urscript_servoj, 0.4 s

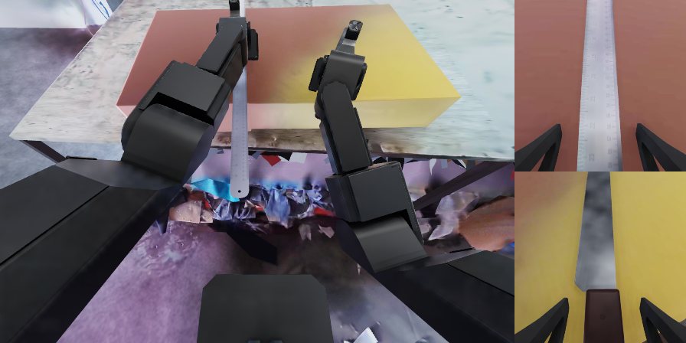R joints -31 -3 15 -86 14 -34 76, 684 -171 155, 69 -26 -67, -36 -93 -1, 64. L joints 59 7 -21 34 14 20 -46, 849 80 142, 73 2 -69, 4 -100 1, 67. Torso joints 0. Base. Camera 221 24 503, 50 1 -86, 0 -100 -1
servoj([-0.5497, -0.0566, 0.2687, -1.5048, 0.2383, -0.5891, 1.3187]) # right
rq_move(93) # right
servoj([1.0323, 0.1268, -0.3692, 0.5995, 0.2422, 0.3505, -0.8003]) # left
rq_move(85) # left
set_torso([0.000])
set_base([0.000, 0.000, 0.0000])

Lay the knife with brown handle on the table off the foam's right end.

servoj([-0.5456, -0.0566, 0.2688, -1.5040, 0.2339, -0.5927, 1.3114]) # right
rq_move(117) # right
servoj([1.0347, 0.1213, -0.4128, 0.5872, 0.2757, 0.3606, -0.7975]) # left
rq_move(117) # left
set_base([0.000, 0.000, 0.0026])
